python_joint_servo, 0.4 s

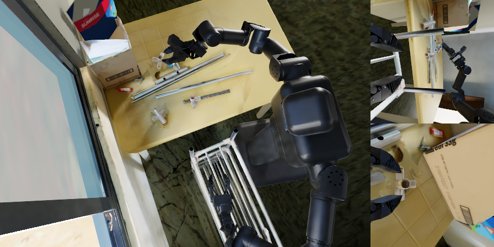R joints -5 -52 -17 -102 -81 61 -39, 513 -545 73, 68 -29 -68, -37 -93 2, 45. L joints -90 67 -131 -97 68 -38 -49, 365 133 98, -4 -98 -19, -100 4 0, 50. Camera 525 188 1382, -4 -25 -97, -98 17 0
right.servo_j([-0.090, -0.906, -0.304, -1.783, -1.411, 1.057, -0.684])
right.gripper.move(0.045)
left.servo_j([-1.570, 1.165, -2.295, -1.687, 1.184, -0.668, -0.860])
left.gripper.move(0.050)

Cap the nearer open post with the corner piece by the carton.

right.servo_j([-0.146, -0.906, -0.225, -1.710, -1.346, 1.017, -0.624])
right.gripper.move(0.046)
